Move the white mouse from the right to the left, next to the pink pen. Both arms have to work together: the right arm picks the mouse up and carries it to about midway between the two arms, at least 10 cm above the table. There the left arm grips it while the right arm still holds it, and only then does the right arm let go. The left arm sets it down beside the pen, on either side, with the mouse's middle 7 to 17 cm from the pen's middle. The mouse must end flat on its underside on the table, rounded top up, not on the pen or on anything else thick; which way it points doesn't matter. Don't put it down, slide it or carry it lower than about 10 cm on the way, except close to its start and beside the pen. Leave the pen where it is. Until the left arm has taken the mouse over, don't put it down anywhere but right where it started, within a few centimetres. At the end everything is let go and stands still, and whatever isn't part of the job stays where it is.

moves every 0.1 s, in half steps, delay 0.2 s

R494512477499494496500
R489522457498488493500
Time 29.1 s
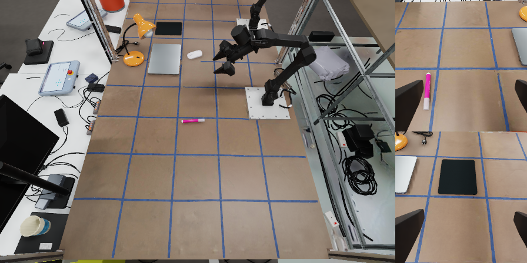C561 R528685632424564503502499600086 L524684444422563499500502600087

R479540421498480487500
R473554399497476480500
R469564383500472477500
R469564383502474480500
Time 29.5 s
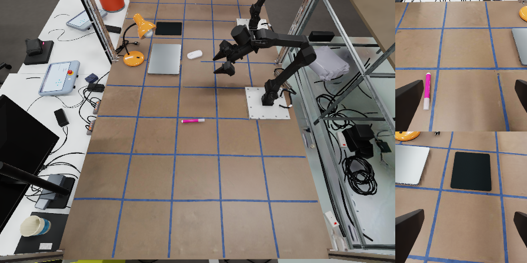C561 R525693618430571492489500599086 L524684444422563499500502600086

R469568383502476478500
R469572383502478478500
R469574383504482478500
R469576385508484479500
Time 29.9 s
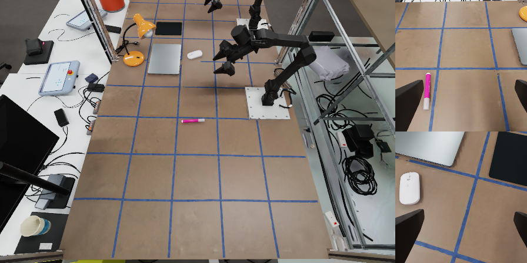C561 R519708595445582483472502596086 L524684444422563499500502600086

R470578389508486479500
R471582392508488479500
R471592398510490480500
R474596403511492482500
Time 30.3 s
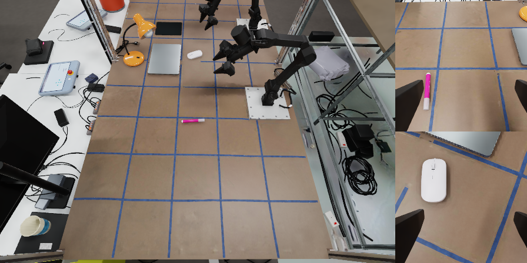C561 R513725572460590482463502593086 L524684444422563499500502600086

R480594425510496486500
R483588443508498488500
R490564470504500493500
R493546488
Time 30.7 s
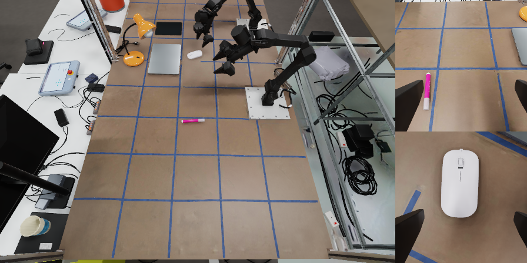C561 R509744556471595488459499591086 L524684444422563499501502600086

R499522498
R499504498
hold
R498496499
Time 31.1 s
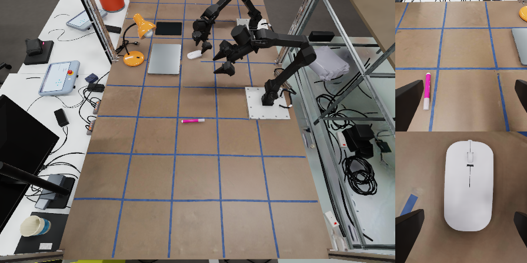C561 R509751555472595489459499591086 L524684444422563499501502600086

R496496501
hold
hold
hold
hold
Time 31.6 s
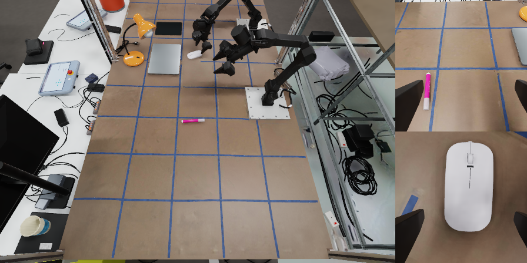C561 R509750555472595488459499591086 L524684444422563499501502600086

R492512493
R485524487
R486534492
R491538495500502500500
R496532499500502500494
R500526500500502500494
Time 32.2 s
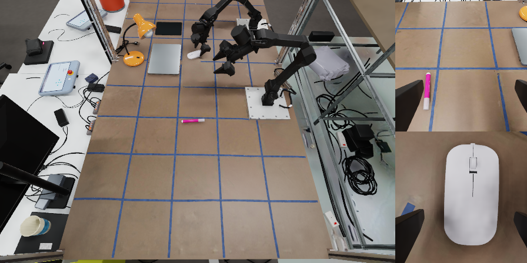C561 R507756553472595488459499591086 L524684444422563499501502600086

R499510502500500500460
R500504500500500500460
R500500500500500500460
R501500498500500500460
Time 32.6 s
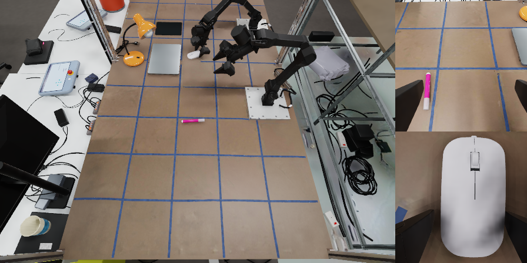C561 R507759553472595489460499592054 L524684444422563499501502600086

R498500501500500500460
R499502502500500500460
hold
hold
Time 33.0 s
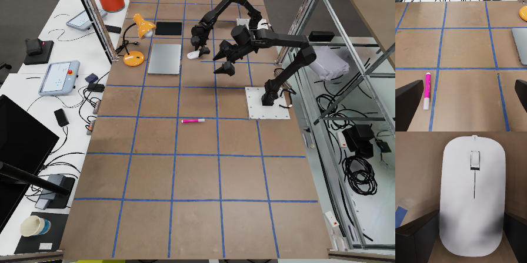C561 R506759553472595489460499592054 L524684444422563499501502600086

hold
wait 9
R500480500500496500490 L510504517500506500500
R500460500501492498490 L517508534500514500500
R503430497503470497490 L536516564500528500500
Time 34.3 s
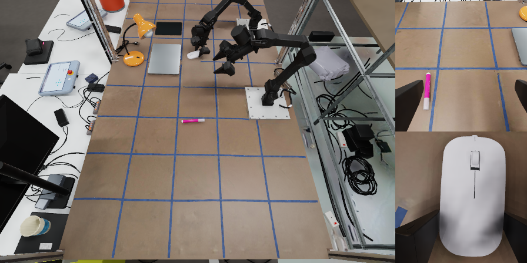C561 R507759553472595489460499592054 L525684445422563500502502600086

R507406498506452495490 L546518584500538500500
R523398494506438495490 L556526603501546498500
R533402493504436499490 L558526608501548498500
R549416489502436501490 L558528610501550498500
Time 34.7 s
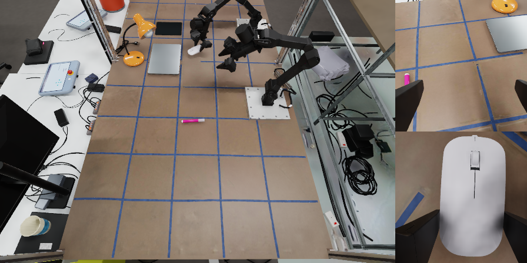C561 R508743553480597484435499576054 L533688461425563519525501597086

R560424486499436502490 L558528608500552500500
R573440484498434499490 L556530610500554500500
R578450483498434499490 L556532610500554500500
R584466483501434496490 L553532611500552500500
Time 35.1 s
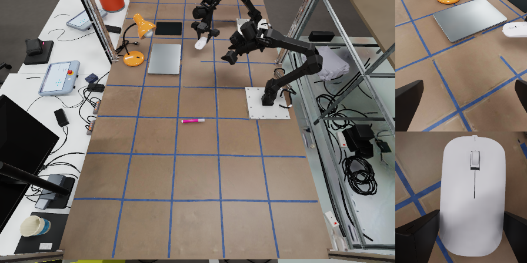C561 R519727550490597477409500541054 L545694483437564545558500581086

R586476483502434494490 L551534611500550500500
R587484481497436495490 L545538611502548501500
R587488481492438498490 L540540607502546501500
R575496486492446500490 L527538593500534500500
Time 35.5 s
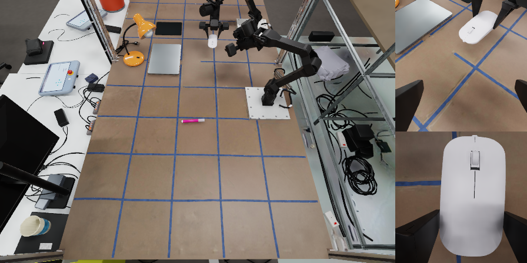C561 R536722546505596474400504496054 L555701505457563564583500556086

R562496487493452502490 L516536575500524500500
R542498491496466501490 L504530551500512500500
R529498494496478501490 L497522532
R515498498498490499490 L496512515
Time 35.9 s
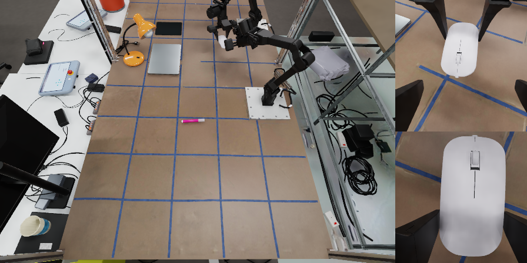C561 R549721543515595473407504462054 L559708521470563571592499540086

R504498501 L498504506
hold
hold
hold
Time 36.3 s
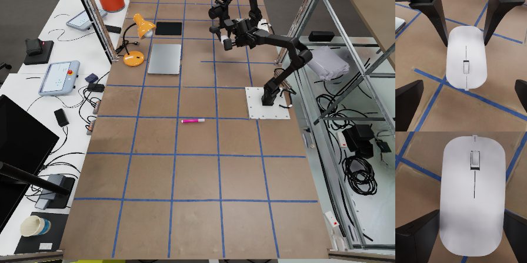C561 R551721543516595472409504459054 L559709523470563571592500540086

L493512510
L485522523502500499500
L481532536
L480538542502502499500
L482534541501502498494
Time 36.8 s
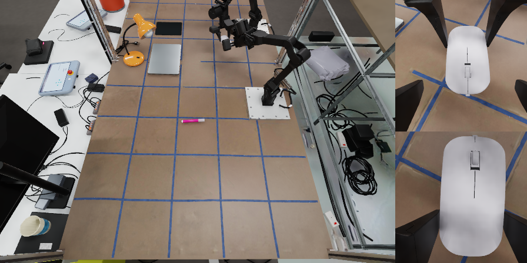C561 R551721543516595472409504459054 L557713527470563572592499540086

L484528533501502498494
L489518524
L493512517
L498506508500500500460
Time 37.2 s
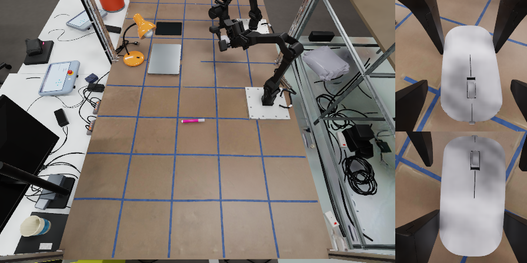C561 R551721543516595472409504459054 L554720534472563572592498538081

L499502502500500500460
L500500500500500500460
L500500500500500500460
L500498500499500502460
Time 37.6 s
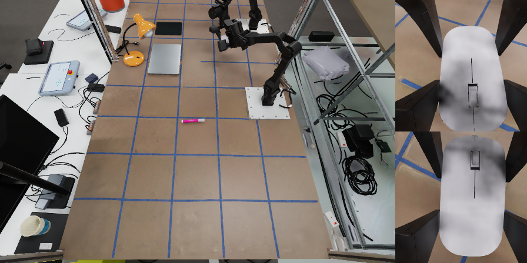C561 R551721543516595472409504459054 L553720535472563573592497538054

L500500500499500502460
hold
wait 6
R500500500500500500515
R500500500500500500515
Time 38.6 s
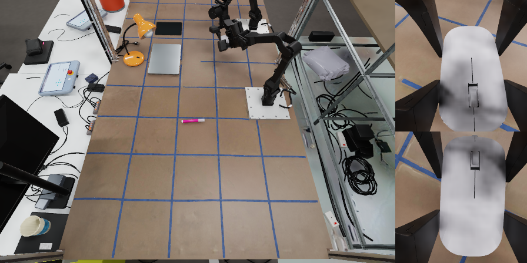C561 R551721543516595472409503459054 L553720535472563572592497538054

R501498498500500500526
R500496500500500500511
R497486512500500500511 L491500481500496500490
R493476523 L482498461
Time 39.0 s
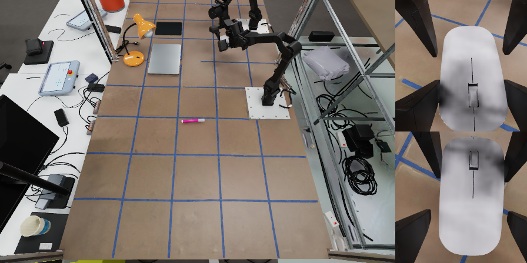C561 R551720543516595472409503459081 L553720535471563572592498538054

R493464554498508499500 L467500426500482500490
R496458580498516501500 L457498402500468500490
R498466599496536499500 L450500384499458498490
R506476604494550498500 L448500379499456498490
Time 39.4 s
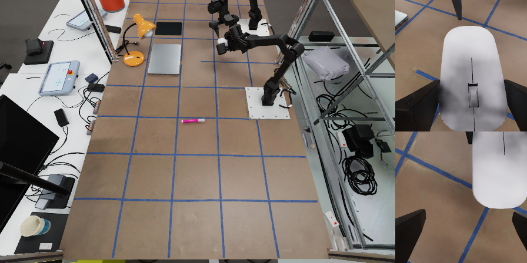C561 R550714553515594470407503464083 L548720522463563568587498549054

R507486590494550498500 L448502377500454500490
R508492573496542499500 L448500377500452500490
R506496550496528499500 L449500375500450500490
R505498535498520501500 L447500374500450500490
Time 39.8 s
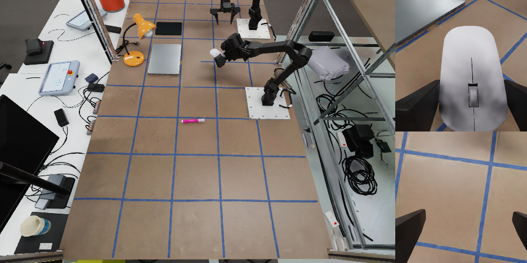C561 R551710571505593464400503495083 L537720497444563553568499574054

R504502516500508500500 L449502375498450499490
R501500504 L449504375498450499490
L448514377500452500490
L449526379500454500490
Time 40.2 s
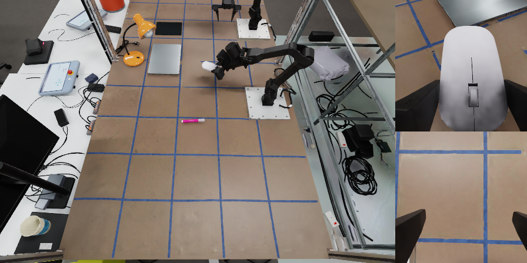C561 R551710575501593463400503503083 L527720472429564530538500592054

L454548387500456500490
L456564394500460500490
L466590415500466500490
L473604434499472502490
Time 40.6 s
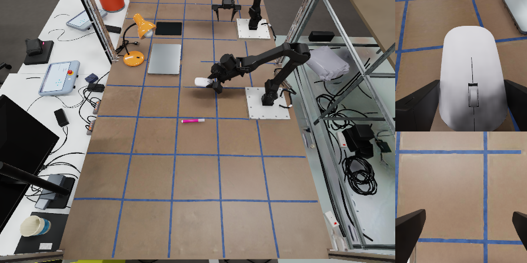C561 R551710575501593463400503503083 L517729449423564506508500600054

L487604465500486500490
L495594482
L497572495
L500556500
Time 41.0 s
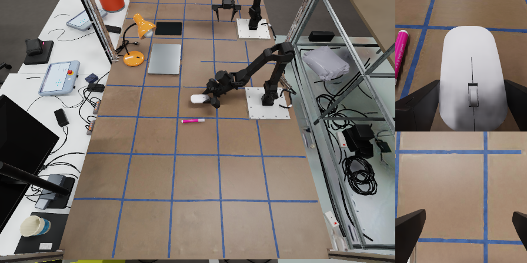C561 R551710575501593463400503503083 L513749440423564497496500600054

L500534500
L500524500
L500516500
L500514500
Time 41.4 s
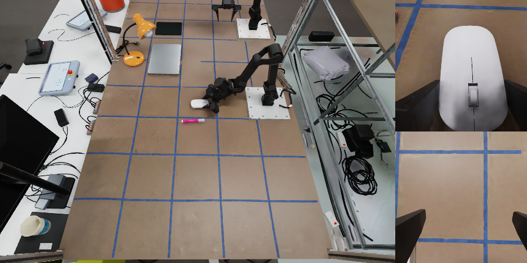C561 R551710575501593463400503503083 L513757440423564497496500600054

L499508502
hold
hold
hold
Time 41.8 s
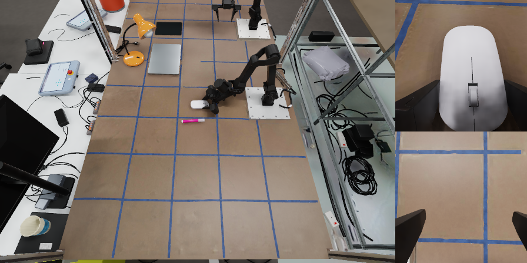C561 R551710575501593463400503503083 L513759440423563497496500600054

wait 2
L501500498500498500515
L500498500500500500515
L500498500500500500526
L498494499499500502511
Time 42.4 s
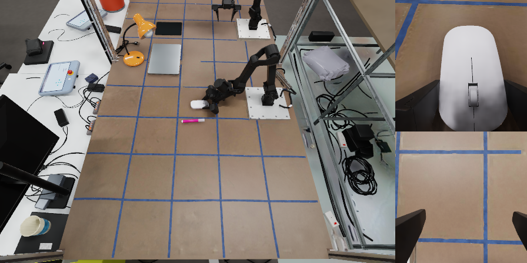C561 R551710575501593463400503503083 L513759441423564497496500600069

L500470500499500502512
L500444500
L509418498
L515400500
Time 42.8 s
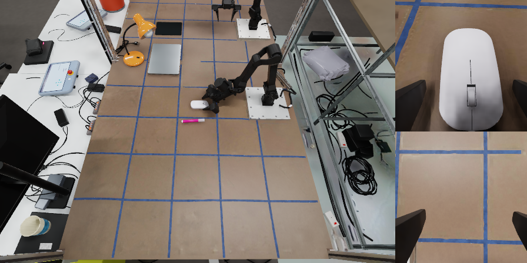C561 R551710575501593463400503503083 L514754441423564497496500600085

L516418501
L515444500
L508472500
L502488501
